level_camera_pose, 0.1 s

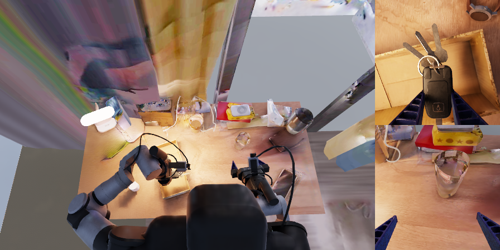R 250 1114 285, -14 57 81, 99 1 16, 103. L -94 1129 222, 30 95 2, 6 0 -100, 35. Camera 1239, -1 92 39, 100 2 0
R563779321486557581599501516103 L476782306530595502506500400035

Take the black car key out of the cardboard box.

L477782306530595502506500400000
